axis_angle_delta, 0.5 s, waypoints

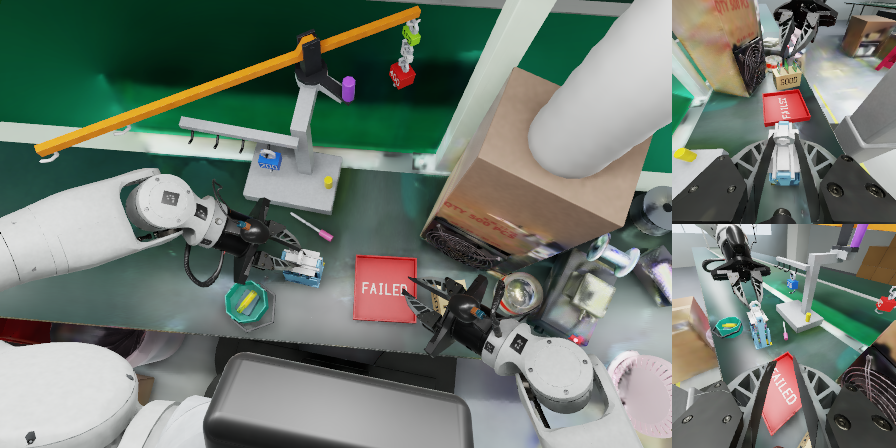R 237 -96 156, 40 75 -53, 88 -47 0, 27. L 254 102 132, -2 -79 -62, -100 3 0, 27. Camera 107 6 907, 27 5 -96, 20 -98 0

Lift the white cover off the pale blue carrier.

right position: 0.0 0.0 0.0; gripper: 2.7
left position: -0.1 0.3 3.8; rotation: -0.37 -0.55 -0.75 0.3; gripper: 0.0
